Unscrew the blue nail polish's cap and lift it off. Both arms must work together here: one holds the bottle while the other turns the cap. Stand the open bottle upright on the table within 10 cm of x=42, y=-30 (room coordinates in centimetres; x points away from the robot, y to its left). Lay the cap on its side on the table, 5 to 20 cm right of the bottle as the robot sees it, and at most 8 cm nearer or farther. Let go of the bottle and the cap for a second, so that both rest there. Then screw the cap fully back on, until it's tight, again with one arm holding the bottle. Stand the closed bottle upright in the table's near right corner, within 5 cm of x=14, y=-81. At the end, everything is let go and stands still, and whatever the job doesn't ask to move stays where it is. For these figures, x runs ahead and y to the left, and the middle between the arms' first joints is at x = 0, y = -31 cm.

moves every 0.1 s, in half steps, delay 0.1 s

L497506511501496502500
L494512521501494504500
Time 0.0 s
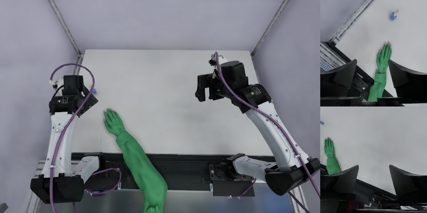C561 R539668363468566568594514531088 L403684352457576549570494571088

L486524548503486509500
L478530573508478515500
L476522574512476516500
L473520582516472517500
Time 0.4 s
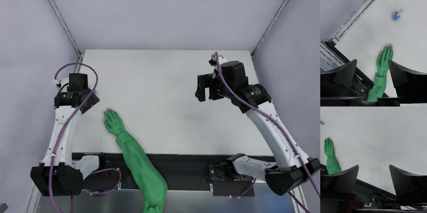C561 R539668363468566568594514531088 L402690356453577544568499573088

L470516585519468520500
L469520595520466523500
L475514578519472520500
L478510581523470521500
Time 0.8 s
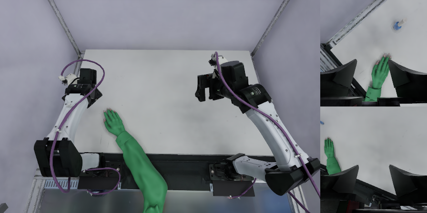C561 R539668363468566568594514531088 L400698367443573538560505580088

L479504584525468522500
L482512595524464524500
L484500581523470521500
L487492584527470523500
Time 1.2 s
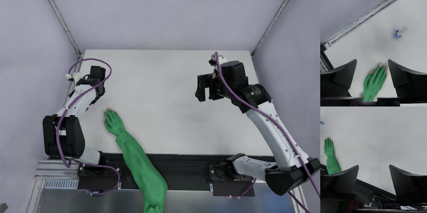C561 R539668363468566568594514531088 L399707377432567530548510587088

L489490584528468525500
L492500598527464527500
L499516594523462528488
L502518582520460529488
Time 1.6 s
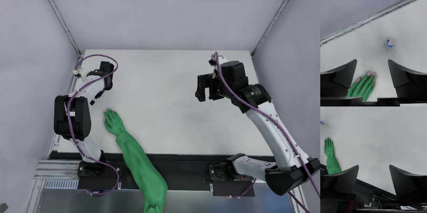C561 R539668363468566568594514531088 L399710388424560526538507592087

L505512568519462529491
L499496544515470525500
L498492529513474525485
L495486517510478524485
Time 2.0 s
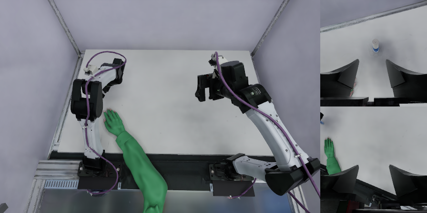C561 R539668363468566568594514531088 L402718401416551517522504597072

L499488525508480523490
L499492518504484522500
L499490510502486520500
L496484505501488519500
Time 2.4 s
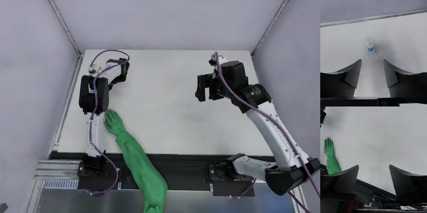C561 R539668363468566568594514531088 L403721405412546511513502599062

L496480505501490517494
L496480507501492517494
L496484505501494517500
L498484506499494516500
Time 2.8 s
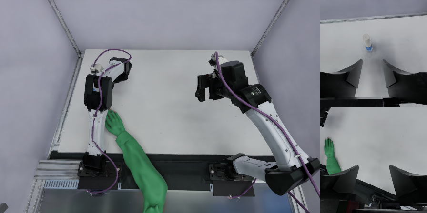C561 R539668363468566568594514531088 L404722407411544507508501600056

L497482503499498516500
L494478500498500514500
L493474496498502514500
L493474496498502512500
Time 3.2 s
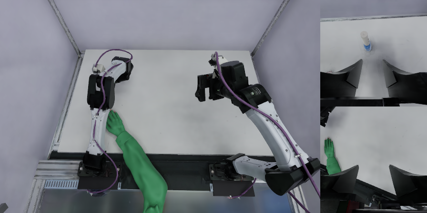C561 R539668363468566568594514531088 L404723408410543505506500600056

L492474498498502512500
L492474498498502512500
L492474498498502512500
L492474498498502512500
L492474498498502512500
L492474498497502511500
L492476498497502511500
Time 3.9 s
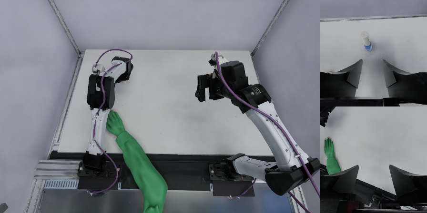C561 R539668363468566568594514531088 L404723408410543505505500600056

L494476500498502512500
L494476500498502512500
L493476502498502512500
L493476502498502512500
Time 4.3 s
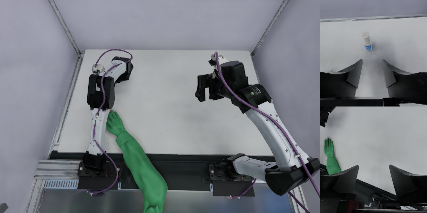C561 R539668363468566568594514531088 L404723407410542504505501600056

L493476502498502512500
L493478502498504512500
L494478500498504512500
L493478502499504510500
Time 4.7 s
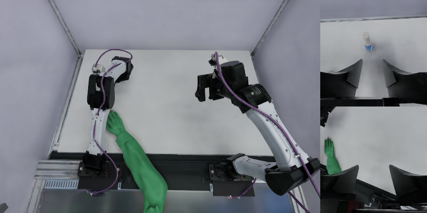C561 R539668363468566568594514531088 L404722408409542504505500600056

L485484500498502514500
L478488498499502518500
L459500496499502525500
L450512493499504531500
L448514493500502529500
L444508498504502528500
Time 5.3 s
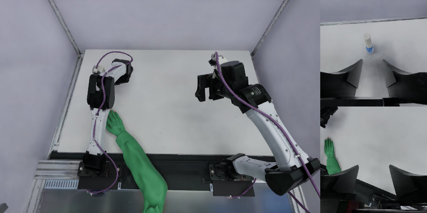C561 R539668363468566568594514531088 L401725406407536505506503600056

L449500503505502526500
L453498503503502526500
L461492503501502523500
L466492502499502523500
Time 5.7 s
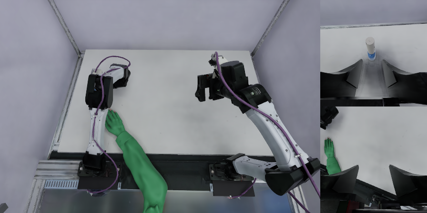C561 R539668363468566568594514531088 L396727406405529506506499600056

L467498498498502520500
L468500497496502520500
L468500497496502520500
L468496497496502520500
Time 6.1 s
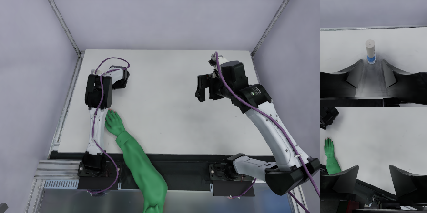C561 R539668363468566568594514531088 L394729406404526506506499600056

L473494498495502517500
L478494498493502515500
L482490499494500513500
L484490497494500513500
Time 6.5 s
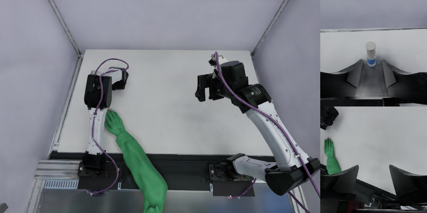C561 R539668363468566568594514531088 L392729406403523506506498600056

L484490497494500513500
L484484497494500513500
L484480499497500511500
L485478502497502511500
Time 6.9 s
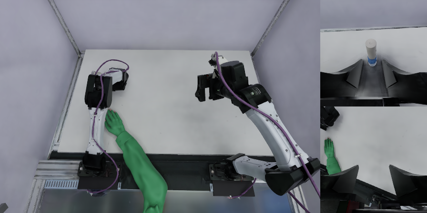C561 R539668363468566568594514531088 L392731405403523506506500600056

L485478502498502512500
L485478502498500512500
L484478499498500512500
L484478499497500511500
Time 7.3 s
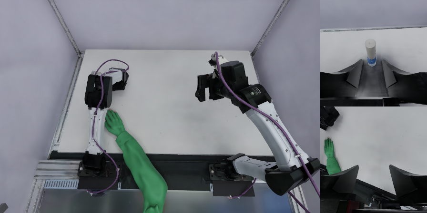C561 R539668363468566568594514531088 L392731405403523506506499600056

L484478499497500511500
L484478499497500511500
L485476500497500511500
L485474500497500511500
L485474500497500511500
L485474500497502511500
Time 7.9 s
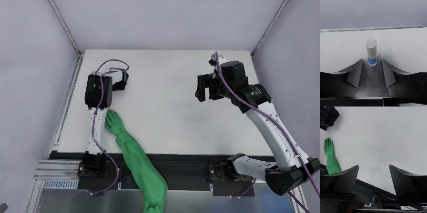C561 R539668363468566568594514531088 L392731405403523506506500600056

L487474502498502512500
L487474502498502512500
L485476502498500512500
L487476502498500512500
L487476502498500512500
L487476502498502512500
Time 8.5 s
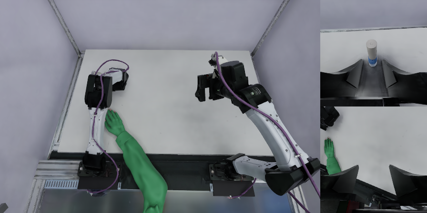C561 R539668363468566568594514531088 L392730405403523506506500600056

L487476502498502512500
L487476502499502510500
L487476502497502510500
L487476502497502510500
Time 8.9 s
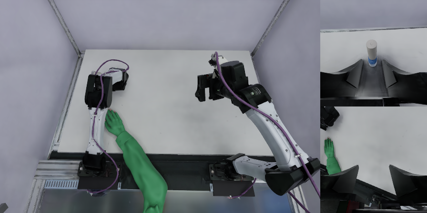C561 R539668363468566568594514531088 L392730405403522506506500600056

L487476500497502511500
L485476500497500511500
L485476500497500511500
L485476500497500511500
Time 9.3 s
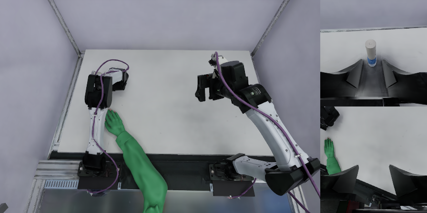C561 R539668363468566568594514531088 L392730405403522506506500600056

L487476500499500510500
L487476502499502510500
L487476502499502510500
L487478502499502510500
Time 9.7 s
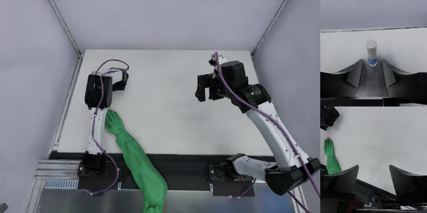C561 R539668363468566568594514531088 L392730405403522506506500600056

L485476500497500511500
L485476500497500511500
L486474498497500511500
L487474500499500510500
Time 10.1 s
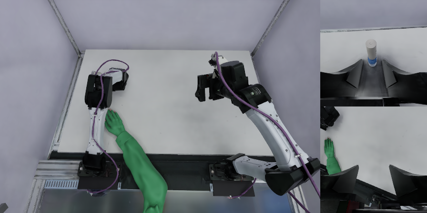C561 R539668363468566568594514531088 L392731405403522506506500600056

L487476502499500510500
L487476502499502510500
L487476502499502510500
L487476502499500510500
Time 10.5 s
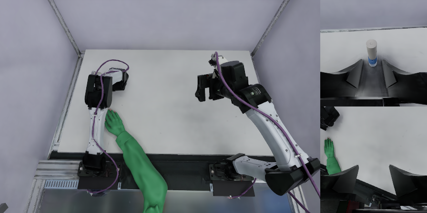C561 R539668363468566568594514531088 L392731405403522506506500600056

L487474500497500510500
L487474500497500511500
L487474502497500511500
L487474502499500510500
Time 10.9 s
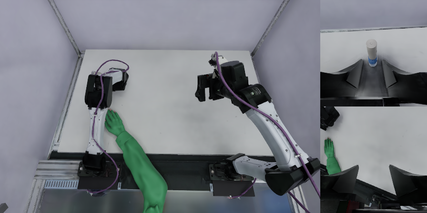C561 R539668363468566568594514531088 L392731405403522506506500600056

L487476502499502510500
L487478502499502510500
L487478502499502510500
L487476500497502510500
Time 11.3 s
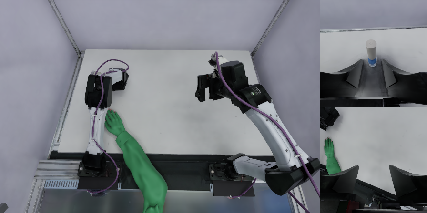C561 R539668363468566568594514531088 L392730405403522506506500600056

L485476500497500511500
L486476498497500511500
L485476500497500511500
L487476500497500510500
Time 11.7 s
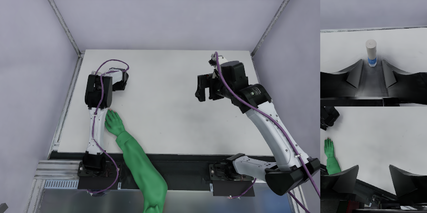C561 R539668363468566568594514531088 L392731405403522506506500600056

L487476502499502510500
L487476502499502510500
L487476502499500510500
L487476500497500511500
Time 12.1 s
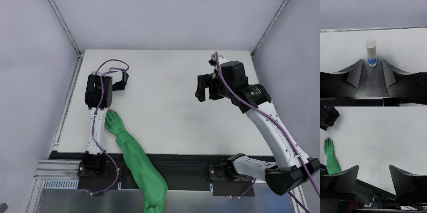C561 R539668363468566568594514531088 L392731405403522506506500600056

L485474500497500511500
L487476500497502510500
L487476502499502510500
L487476502499502510500
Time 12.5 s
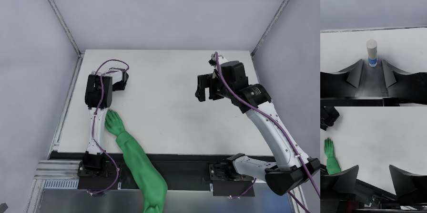C561 R539668363468566568594514531088 L392731405403522506506500600056

L487476502499500510500
L487476500497500511500
L487474500497500511500
L487474500497500510500
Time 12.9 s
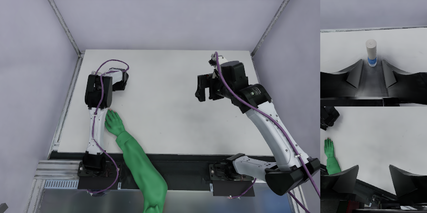C561 R539668363468566568594514531088 L392730405403522506506500600056

L487476502499502510500
L487478502499502510500
L487478502499502510500
L487476500497502510500
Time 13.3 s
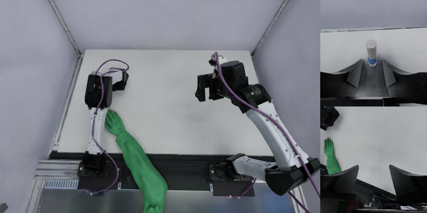C561 R539668363468566568594514531088 L392731405403522506506499600056

L487476500497500511500
L485476500497500511500
L485474500497500511500
L487476502497502510500
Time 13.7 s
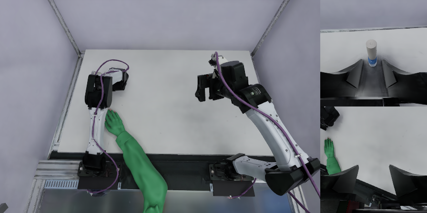C561 R539668363468566568594514531088 L392730405403522506506500600056

L487476502499502510500
L487476502499502510500
L487476500499500510500
L485474500497500511500
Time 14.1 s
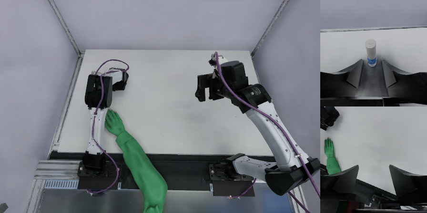C561 R539668363468566568594514531088 L392731405403522506506500600056

L485474500497500511500
L485474500497500511500
L487474502499500510500
L487476502499502510500
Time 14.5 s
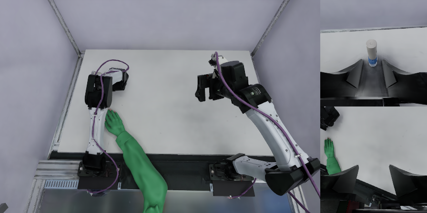C561 R539668363468566568594514531088 L392731405403522506506501600056

L487476502499502510500
L487476502499500510500
L487474502499500510500
L487474500499500510500
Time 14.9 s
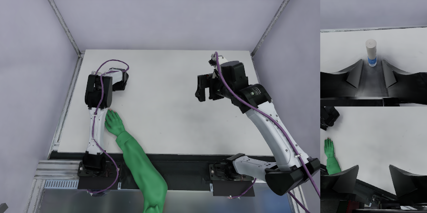C561 R539668363468566568594514531088 L392731405403522506506500600056

L487474502499500510500
L487474502499502510500
L482466503499502510500
L478456504499500510500
L476452503499500510488
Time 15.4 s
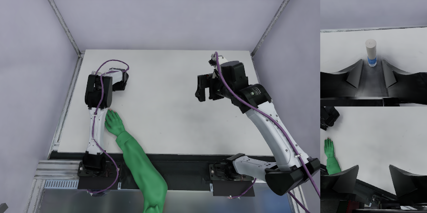C561 R539668363468566568594514531088 L392731405403522506507500600056

L474448503499500510488
L478450504500500508460
L484450504502502509460
L486450504503502509465
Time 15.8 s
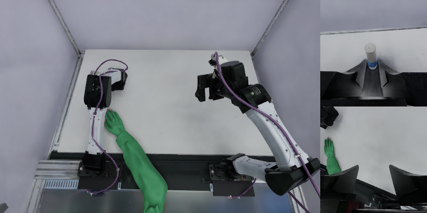C561 R539668363468566568594514531088 L390730405403522505506502600028

L487452502503502509480
L488452505503500509480
L489452503503500509480
L488438505503500509490
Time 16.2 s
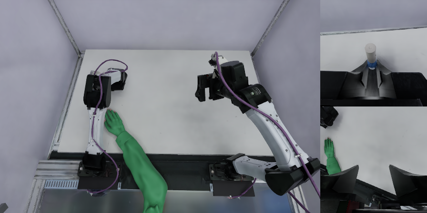C561 R539668363468566568594514531088 L390730405403522506507503600021

L488426505503500509490
L490398505505502510490
L495368509506502508490
L495372511508502509490
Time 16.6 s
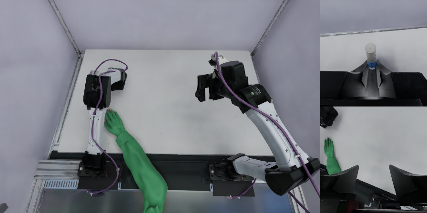C561 R539668363468566568594514531088 L390728404403522506507504600021

L516372517506510508490
L535386515502518509490
L536406513497518510490
L557424519499524510490
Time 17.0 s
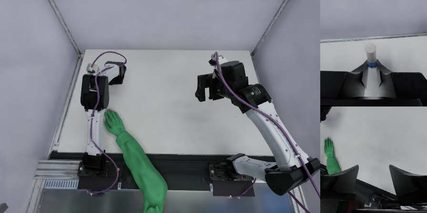C561 R539668363468566568594514531088 L392716407403522509510501600021

L568444523501528511490
L576458525501532511490
L586458528503534509490
L588452533508534509490
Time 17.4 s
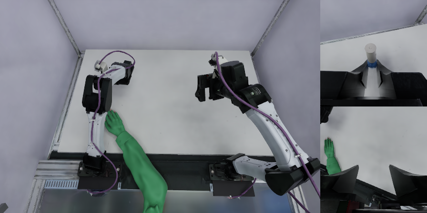C561 R539668363468566568594514531088 L405715409406523525526505596021

L588450535510534507490
L563454527510524507490
L564456523511524505490
L570456523511524505490
